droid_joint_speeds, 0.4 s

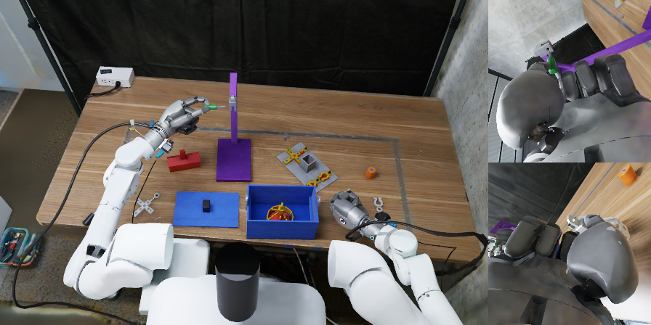R joints -103 -47 17 -119 -149 -2 -32, 430 -289 107, 90 -13 -41, -14 -99 0, 17, tips 12 -146 236, 16 -175 240, 17 -136 140, 37 -141 133, 51 -143 120. L joints 58 35 0 -104 -36 4 -21, 569 172 325, 14 -98 16, 94 8 -33, 13, tips -33 151 235, -32 172 235, -8 145 143, 13 145 141, 30 153 122. Camera -339 -14 1292, 59 5 -81, 9 -100 1

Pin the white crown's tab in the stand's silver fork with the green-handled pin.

[0.37, -0.25, -0.03, -0.17, 0.27, 0.43, 0.03, 1.00, 0.000, 0.000, 0.000, 0.000, 0.000, 0.000, 0.000, 0.000, 0.000, 0.000, 0.000, 0.000, 0.000, 0.000, 0.000, 0.00, 0.00, 0.00, 0.00, 0.00, 0.00, 0.00, 1.00, 0.000, 0.000, 0.000, 0.000, 0.000, 0.000, 0.000, 0.000, 0.000, 0.000, 0.000, 0.000, 0.000, 0.000, 0.000]
